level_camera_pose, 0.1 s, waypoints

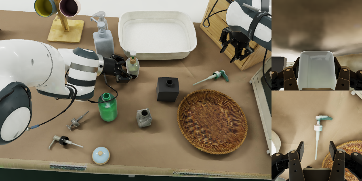R 399 698 595, -5 100 0, 54 3 -84, 55. L 17 831 603, 82 52 23, -27 -1 96, 63. Camera 851, 3 86 52, 100 -4 0
R600675399495600500554503416055 L504708401582552523473499596063

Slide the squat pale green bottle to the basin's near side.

R600677397494600497550500414055 L504708401582552524473499596023
